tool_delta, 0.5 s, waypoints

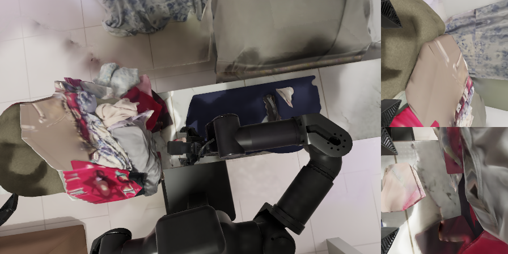R -62 944 -30, -47 88 2, 3 -1 100, 103. L -586 680 -139, 29 57 77, 94 1 -35, 103. Camera 990, -2 100 5, 100 2 0

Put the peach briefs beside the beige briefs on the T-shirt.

R486496524501500501496
